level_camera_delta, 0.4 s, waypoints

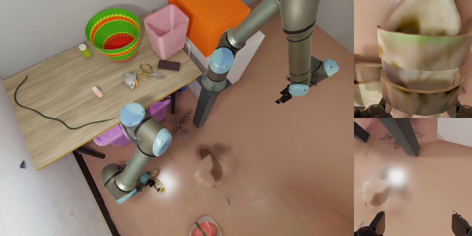R 637 1003 494, -28 96 -6, 58 22 79, 88. L -233 1744 47, 36 86 37, -71 0 71, 72. Camera 1777, 0 94 34, 100 0 0

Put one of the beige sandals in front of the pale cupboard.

R500500500500500500500 L498496499500500500479
